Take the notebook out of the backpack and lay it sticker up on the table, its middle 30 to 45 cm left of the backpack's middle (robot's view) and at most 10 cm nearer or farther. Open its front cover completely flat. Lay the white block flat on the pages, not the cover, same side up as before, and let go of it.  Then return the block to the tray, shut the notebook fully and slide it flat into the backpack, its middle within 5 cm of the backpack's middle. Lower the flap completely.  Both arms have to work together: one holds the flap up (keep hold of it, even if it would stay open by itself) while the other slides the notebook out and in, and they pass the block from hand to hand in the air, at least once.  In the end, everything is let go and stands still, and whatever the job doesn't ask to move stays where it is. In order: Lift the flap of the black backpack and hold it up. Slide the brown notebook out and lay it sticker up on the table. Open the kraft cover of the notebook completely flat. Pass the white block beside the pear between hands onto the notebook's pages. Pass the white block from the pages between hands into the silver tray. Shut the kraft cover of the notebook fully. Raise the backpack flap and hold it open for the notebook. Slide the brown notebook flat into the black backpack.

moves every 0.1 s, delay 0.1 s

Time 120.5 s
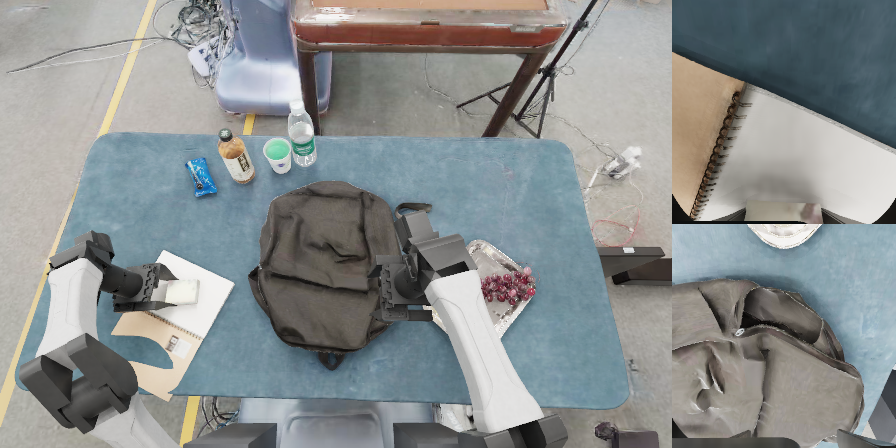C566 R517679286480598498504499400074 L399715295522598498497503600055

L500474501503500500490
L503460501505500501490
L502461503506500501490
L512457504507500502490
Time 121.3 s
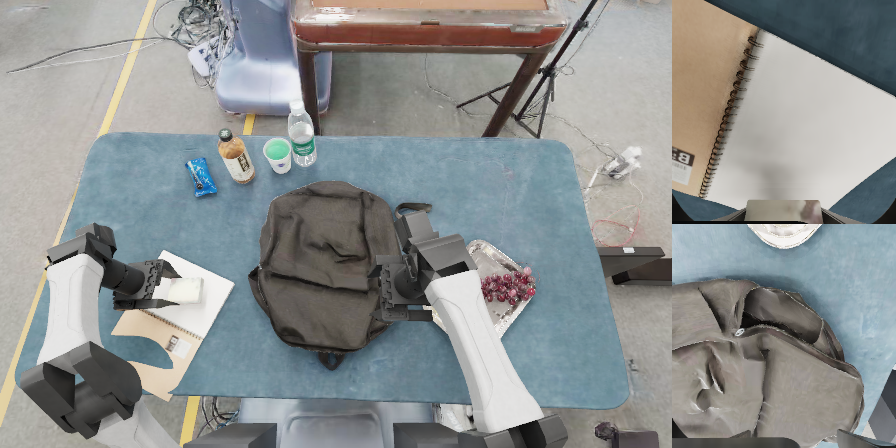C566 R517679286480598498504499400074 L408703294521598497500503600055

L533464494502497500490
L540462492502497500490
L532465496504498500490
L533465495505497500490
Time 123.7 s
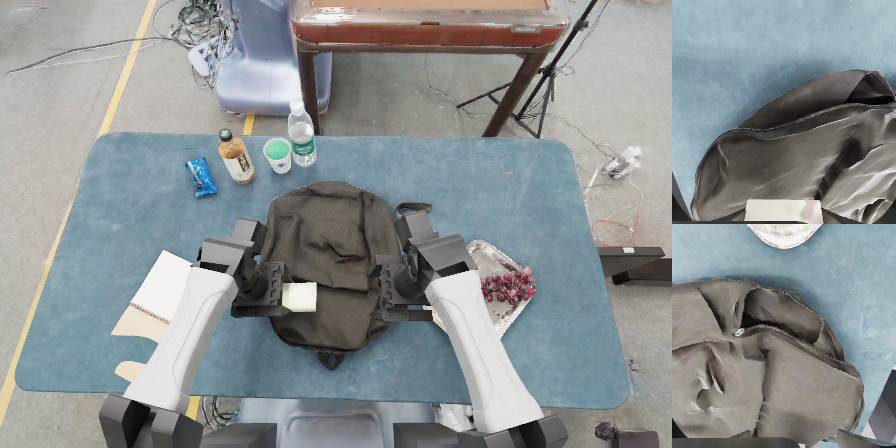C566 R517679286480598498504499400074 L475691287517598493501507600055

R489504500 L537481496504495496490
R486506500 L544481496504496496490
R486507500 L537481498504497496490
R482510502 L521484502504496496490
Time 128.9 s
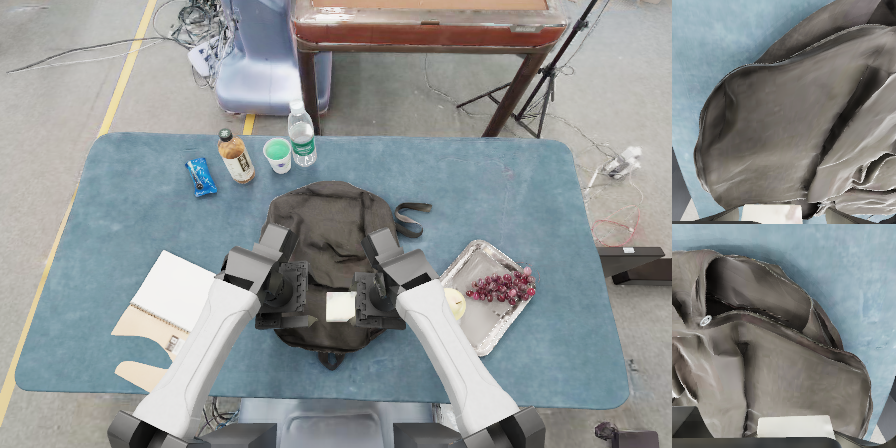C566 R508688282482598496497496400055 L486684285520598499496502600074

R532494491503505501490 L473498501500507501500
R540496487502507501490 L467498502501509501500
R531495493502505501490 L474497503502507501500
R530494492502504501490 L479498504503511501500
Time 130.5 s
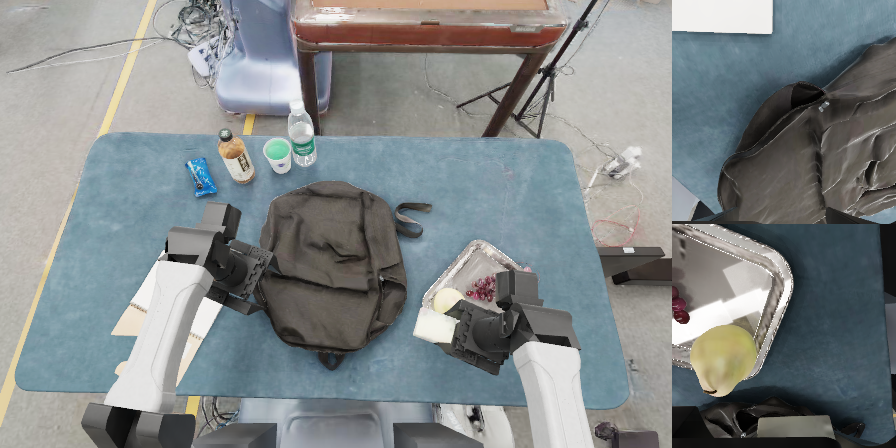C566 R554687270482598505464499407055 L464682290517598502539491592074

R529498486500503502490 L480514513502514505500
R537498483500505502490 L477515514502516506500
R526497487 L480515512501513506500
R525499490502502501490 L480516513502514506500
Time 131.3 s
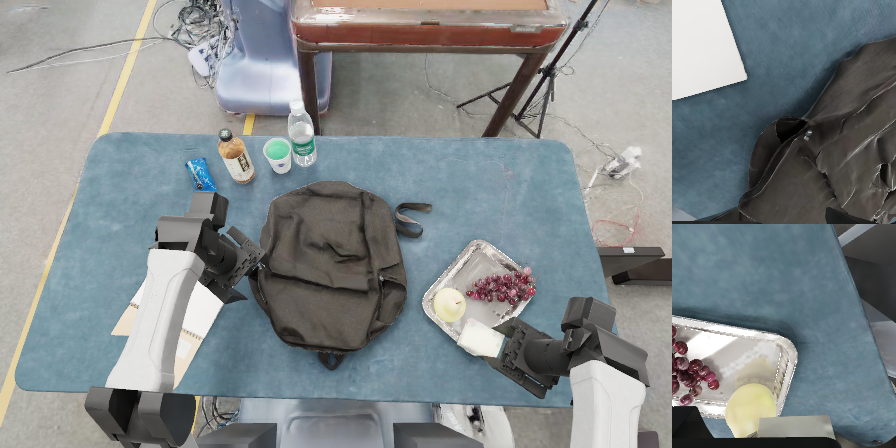C566 R578688262484598508447498415055 L455685295513599505564487576074

R518522517501507502490 L479515514502515505500
R522530522500511503490 L476517517503517505500
R514524512498510504490 L480516513501513505500
R510525515498511504490 L479516514502513505500
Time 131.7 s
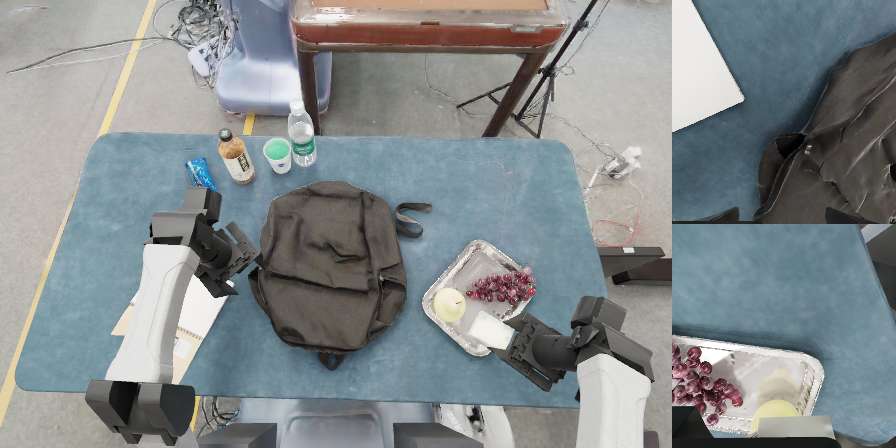C566 R583693268486598512443502418055 L451686297512599507573486567074

R508527520499512504490 L478516515503515506500
R509533524498513504490 L475516517503516506500
R503535517496511505490 L471518518503520506500
R500534512497508505490 L468520520504523507500
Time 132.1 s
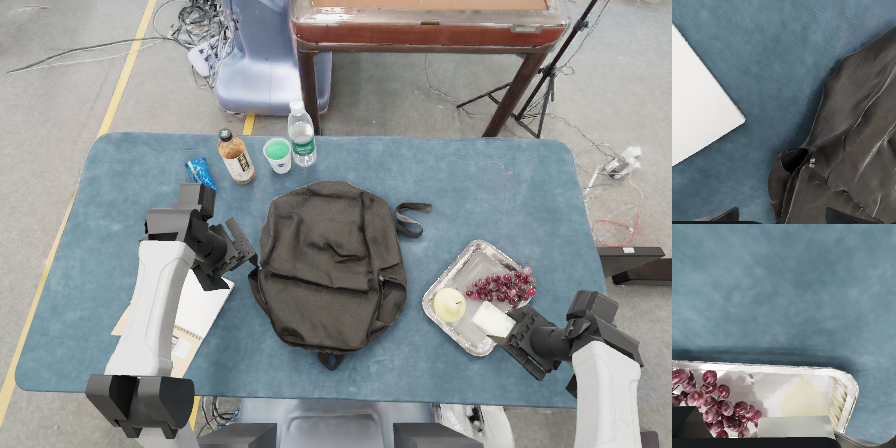C566 R588703274487598514433502426055 L446687300511599510583485553074

R496531507498505504490 L465521520505526507500
R495528503498503504490 L464521521505527508500
R493526501498501504490 L464520520505528508500
R494526501498500503490 L465520521505528508500
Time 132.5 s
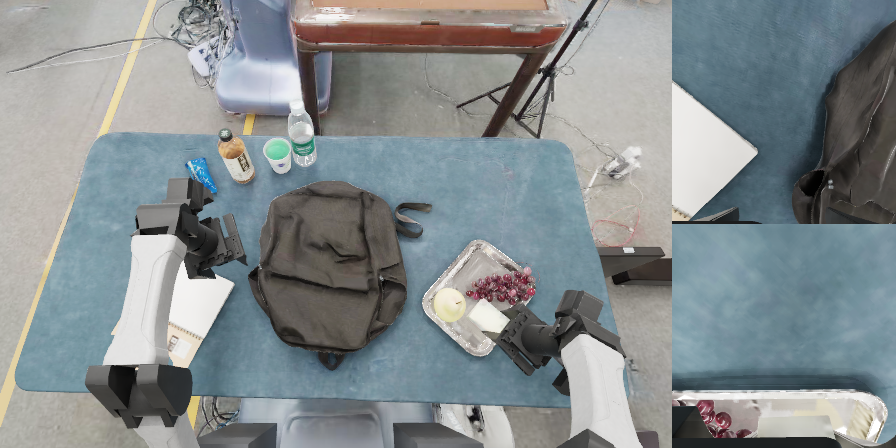C566 R588710276488598514430502429055 L437690304510598514594486530074

R493520501498500503490 L465521520505529507500
R493513500498500504490 L464521520505529507500
R495507501498500503490 L464521519504529507500
R496506502499500503490 L465521520504528507500
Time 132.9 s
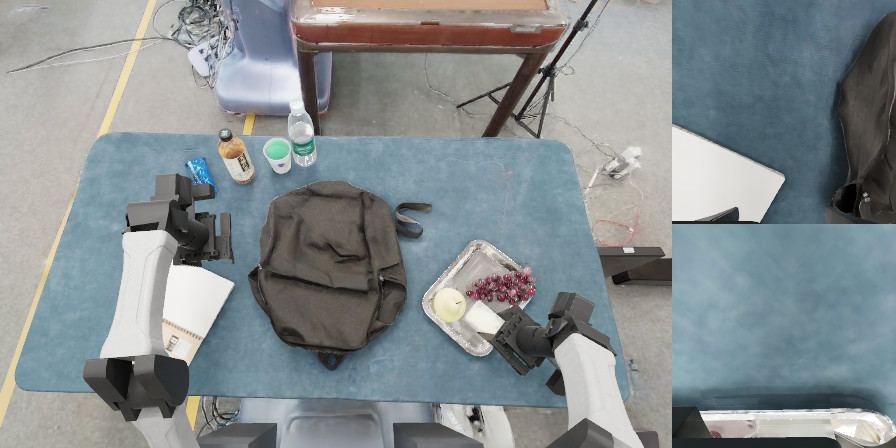C566 R588714276487598514430501429055 L429692308509598518599490506074

R496506502499500503490 L467521521505529506500
R496506502499500503490 L468522521505529506500
R496504502 L470531520504528505500
R498502502 L471539519504527505500
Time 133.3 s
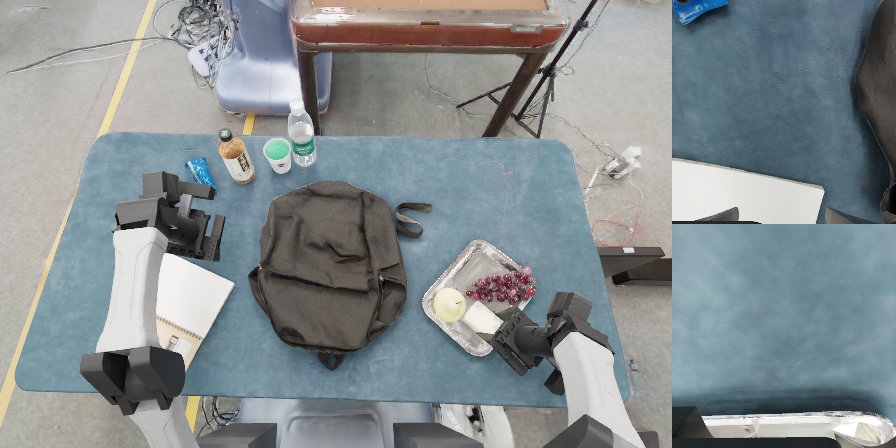C566 R587715276485598513430499429055 L420695313508597523598497478074

L480551512501519503500
L489562501496512501500
L495551495493507500500
L497541493493504500500
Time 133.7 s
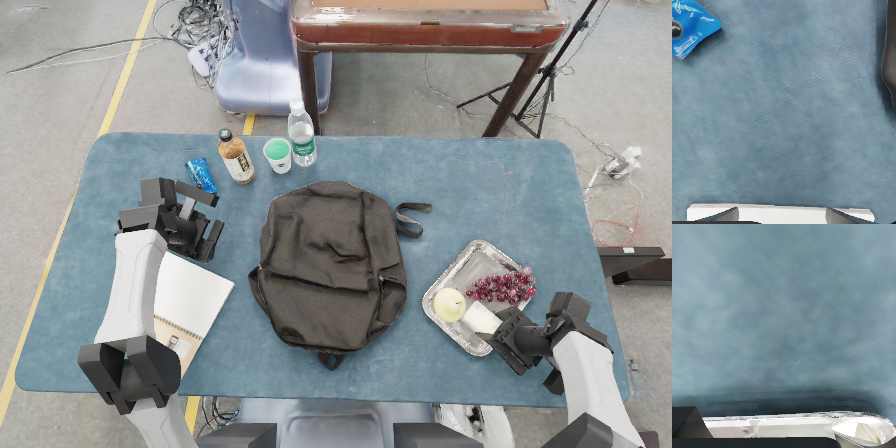C566 R587715276485598513430498429055 L414705318509596528592503461074

L496535495495502500500
L495535493495501499500
L495533490495500499500
L492526485496500499500
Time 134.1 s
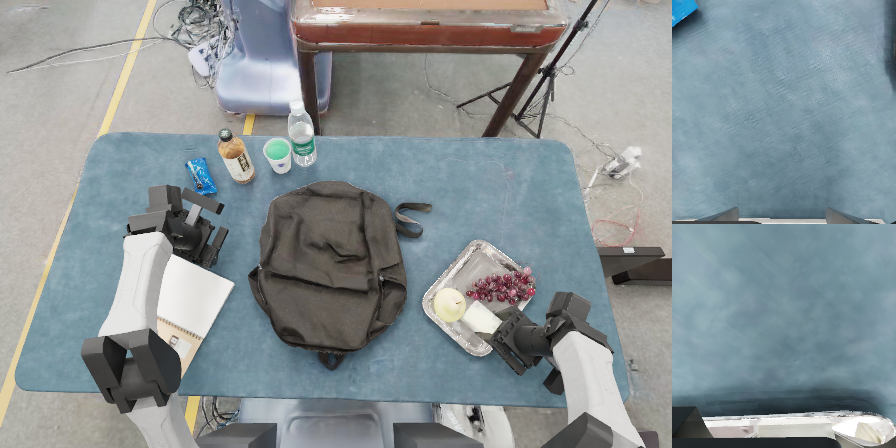C566 R587715276485598513430498429055 L414712317510596526591502459074

L489519481496500500500
L487509479
L485503479
L484503479
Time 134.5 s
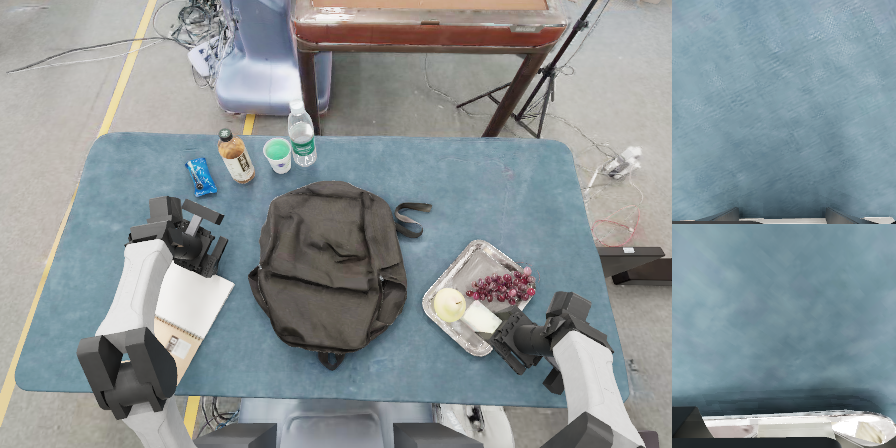C566 R587715276484598513430498429055 L413717312511596524591500458074

L483503478
L483504478
L484503478
L486502482
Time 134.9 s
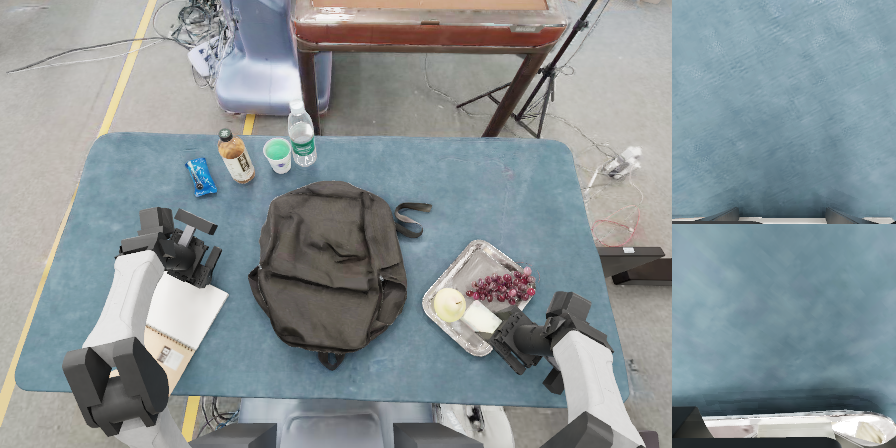C566 R587715276484598513430498429055 L410717306511596524591500459074

L488500485
L492491493
L494482498
L494470494501495500500
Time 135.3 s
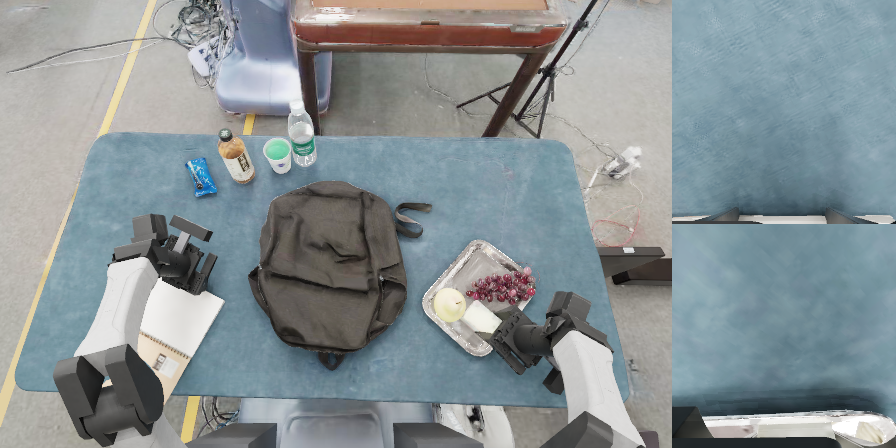C566 R587715276484598513430498429055 L409716300512597521591498458074

L491460494504491500500
L490463497505491500500
L490473491505487498500
L492486485504485497500
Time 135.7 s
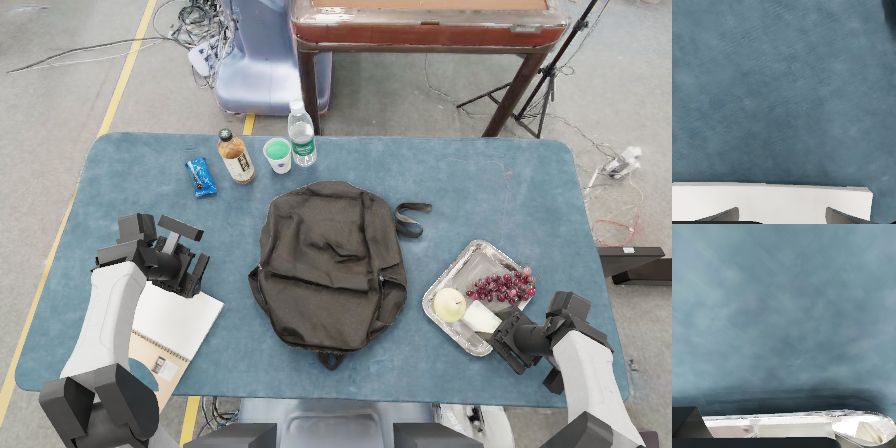C566 R587715276484598513430498429055 L407705298510596525593499464074

L494494479503483496500
L496498483501487496500
L497500487500488496500
L498501488500489497500
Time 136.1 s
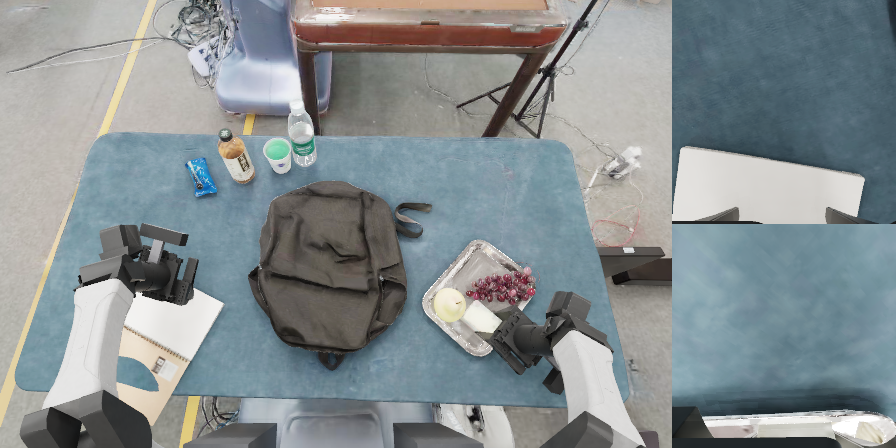C566 R587715276484598513430498429055 L406703293509595530597498475074

L497501488501490497500
L497500489501490497500
L496499490501491497500
L497500490500491497500
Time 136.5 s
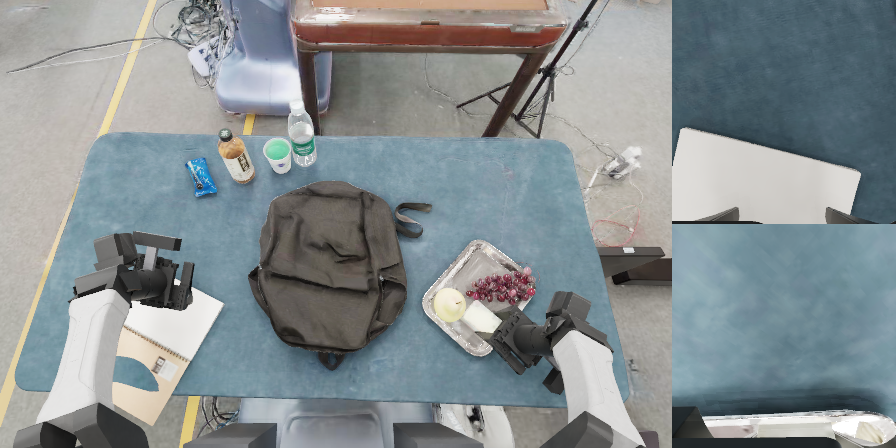C566 R587715276484598513430498429055 L406702289509594531598496483074

L497500491501492498500
L497501493501493498500
L497501495500495498500
L497502497500496498500
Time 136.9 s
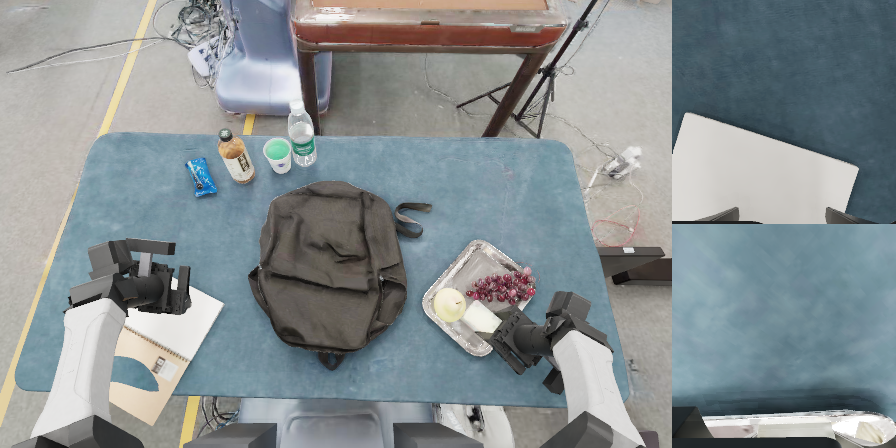C566 R587715276484598513430498429055 L406702287509594533599495489074

L498502498499497499500
L498502498
L498502499
L498502499
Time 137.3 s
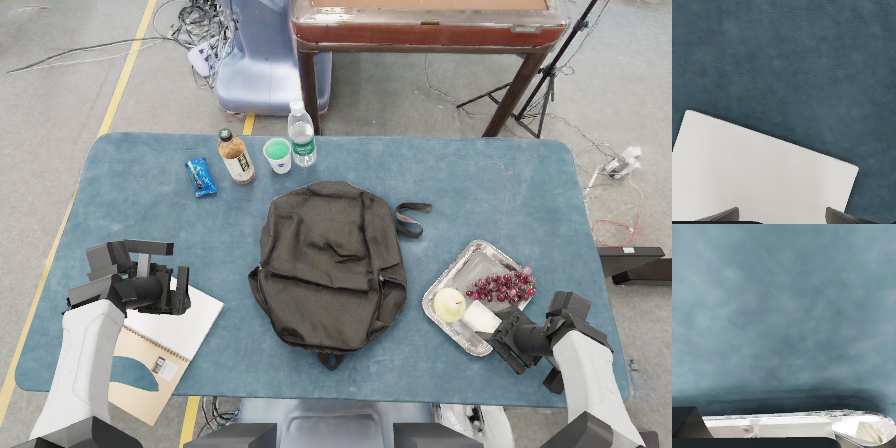C566 R587715276484598513430498429055 L406702286509594533599494490074

L498502499
L498502499
L498502499
L499502499
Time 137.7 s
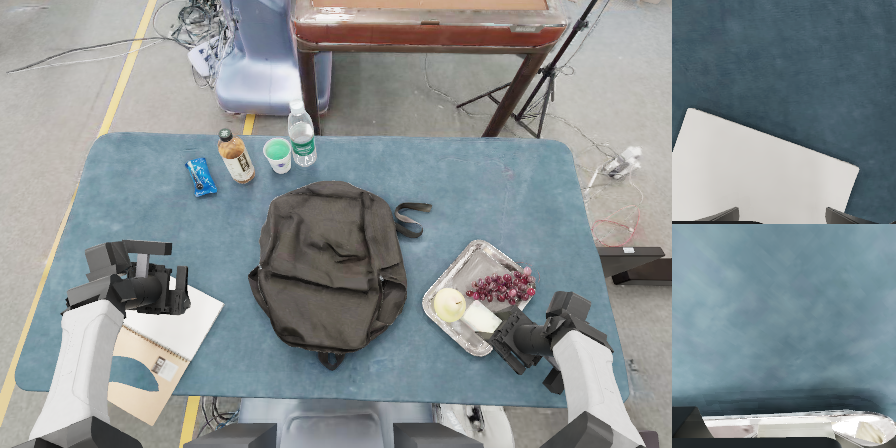C566 R587715276484598513430498429055 L405702286509594533599494492074

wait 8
L498500487501492498500
L496498474503484496500
L494493465505478494500
L495485467507476494500
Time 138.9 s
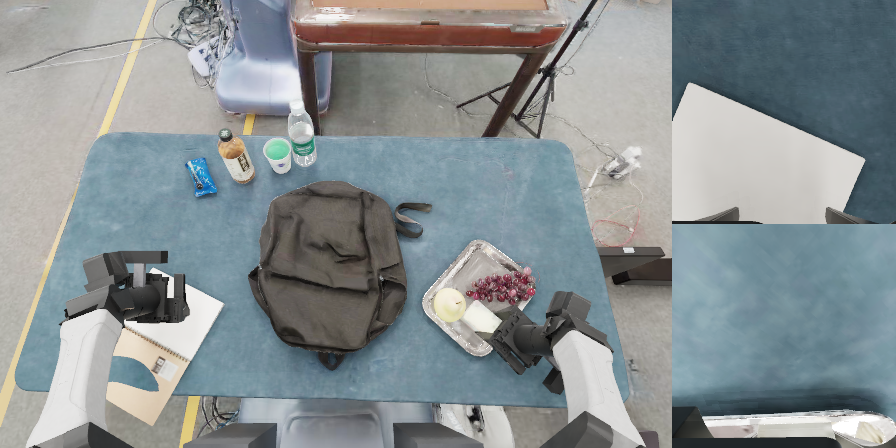C566 R587715276484598513430498429055 L404704278507594533599491505074

L497483469508475494500
L499487469508475493500
L499489468508475492500
L499490468508475492500
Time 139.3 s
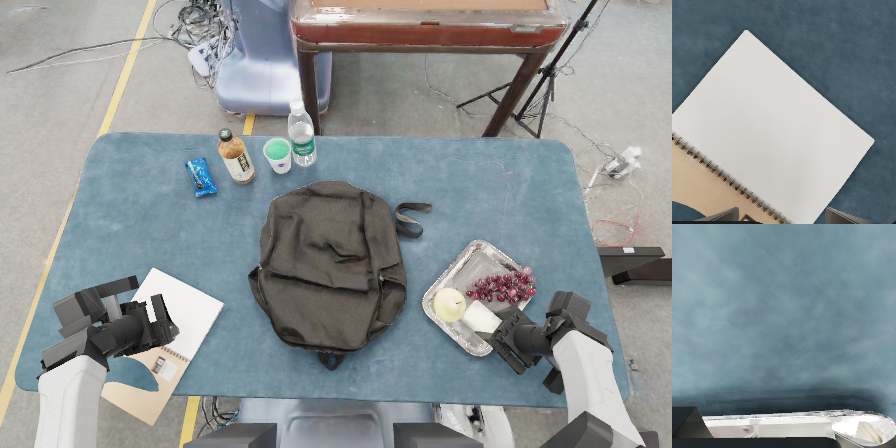C566 R587715276484598513430498429055 L402701267501592540595487527074

L499489468508476492500
L498489469508476492500
L498490469508476492500
L499491468507476492500
